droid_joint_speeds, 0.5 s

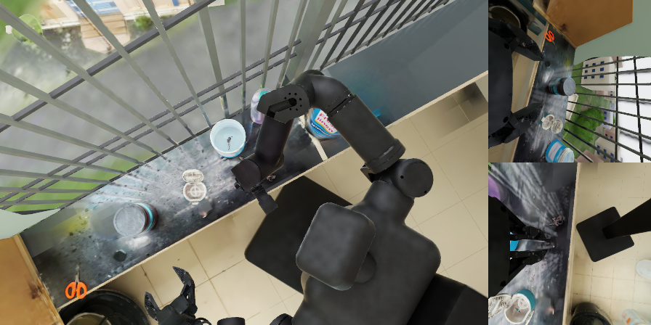R joints 79 -164 -41 -116 -10 26 40, 306 -55 38, 1 -1 -100, 39 92 0, 20. L joints 20 9 30 -153 -15 68 -56, 375 349 230, 79 -19 -59, -26 -97 -4, 103. Camera 286 9 1407, 5 -8 -100, -85 -53 0

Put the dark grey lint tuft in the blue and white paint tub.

[0.09, 0.01, 0.00, 0.07, 0.05, -0.01, 0.00, 0.81, 0.00, 0.00, 0.00, 0.00, 0.00, 0.00, 0.00, 0.00]
